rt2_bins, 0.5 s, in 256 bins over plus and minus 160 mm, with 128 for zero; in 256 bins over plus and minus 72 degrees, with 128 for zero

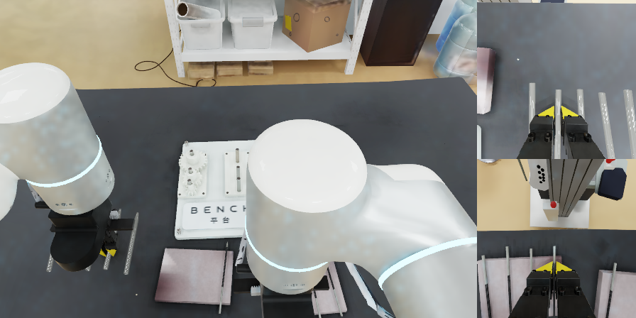R 365 -34 23, 0 0 -100, -2 100 0, 3. L 472 270 13, 0 0 -100, -1 100 0, 8. Camera 182 24 592, 66 0 -75, -1 -100 -1

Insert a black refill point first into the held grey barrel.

0 130 126 149 127 131 115 255 127 123 150 128 130 143 255
